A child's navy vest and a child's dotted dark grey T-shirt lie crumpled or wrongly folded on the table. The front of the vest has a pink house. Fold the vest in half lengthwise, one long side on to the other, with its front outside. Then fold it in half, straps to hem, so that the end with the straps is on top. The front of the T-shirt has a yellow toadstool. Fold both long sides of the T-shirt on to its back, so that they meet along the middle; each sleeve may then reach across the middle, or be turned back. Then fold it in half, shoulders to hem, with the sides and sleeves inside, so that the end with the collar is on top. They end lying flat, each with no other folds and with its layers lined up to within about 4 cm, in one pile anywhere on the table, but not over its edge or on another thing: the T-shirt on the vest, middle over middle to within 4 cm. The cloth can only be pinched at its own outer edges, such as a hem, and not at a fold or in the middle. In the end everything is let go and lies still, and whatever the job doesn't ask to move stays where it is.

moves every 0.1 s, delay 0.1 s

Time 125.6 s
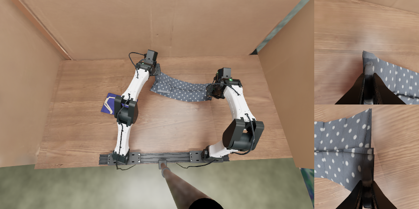C570 R583703337505597524597502475012 L495703379522585548596474502012

L499506500
L499506499
L500506499
L500506499
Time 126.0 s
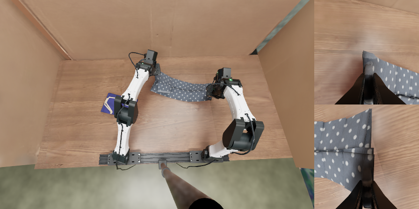C570 R583703337505597524597502475012 L495703379522585549596473502012

L500506499
L500505499
L500505499
L500505499
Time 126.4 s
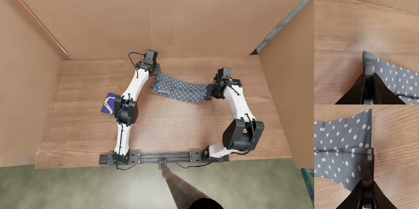C570 R583703337505597524597502475012 L495703379522585548596474502012

L500504499
L500503499
hold
hold
R486483497501500504490 L486485497500500496490
